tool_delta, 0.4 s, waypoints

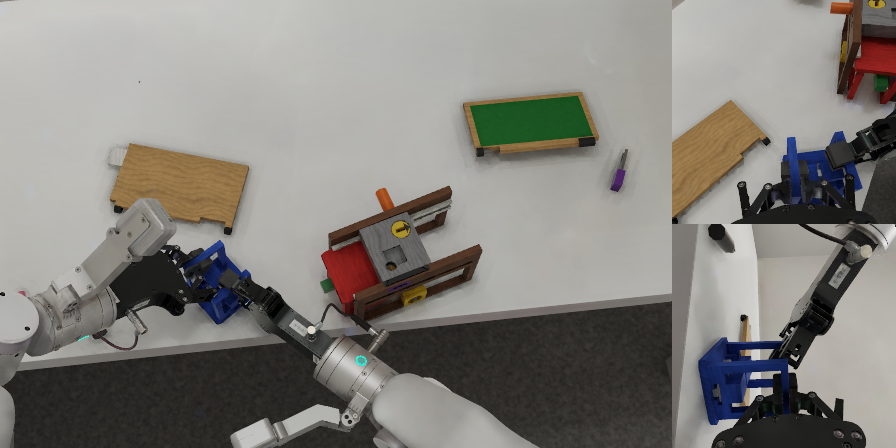R -116 993 346, -80 -2 60, 1 -100 -1, 5. L -155 994 370, 62 58 52, 63 3 -78, 8. Camera 1060, 0 92 39, 100 0 0

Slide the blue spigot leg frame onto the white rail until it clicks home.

R498502506500499499495 L504520509495501501492
